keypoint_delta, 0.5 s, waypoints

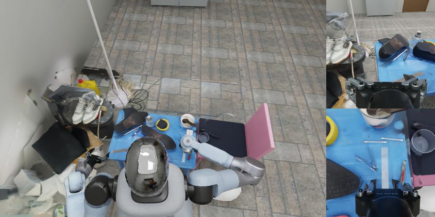R 174 1331 482, 5 97 23, 98 0 -21, 42. L -380 1209 424, 20 60 78, 97 0 -24, 103. Camera 1348, 1 85 52, 100 -1 0

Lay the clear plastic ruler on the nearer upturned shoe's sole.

R500508500504500499496500501
